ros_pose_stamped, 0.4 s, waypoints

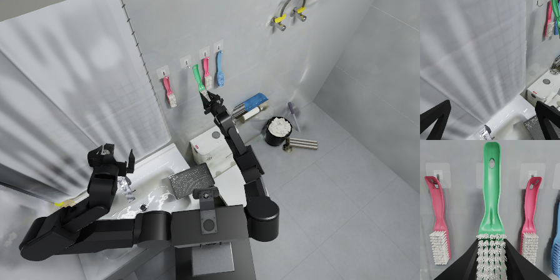R 616 -35 542, 85 47 23, 48 -88 0, 29. L 265 308 680, 93 0 -36, -11 -96 -28, 99. Camera -119 -8 1383, 49 -3 -87, -10 -100 -2
right_pose: {position: {x: 0.6162, y: -0.0352, z: 0.5417}, orientation: {x: -0.599, y: -0.156, z: -0.761, w: 0.194}}
right_gripper: {position: 0.0291}
left_pose: {position: {x: 0.2646, y: 0.3078, z: 0.6802}, orientation: {x: -0.814, y: 0.124, z: -0.561, w: 0.084}}
left_gripper: {position: 0.0990}

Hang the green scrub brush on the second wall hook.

right_pose: {position: {x: 0.6286, y: -0.0243, z: 0.5323}, orientation: {x: -0.602, y: -0.160, z: -0.758, w: 0.193}}
right_gripper: {position: 0.0158}
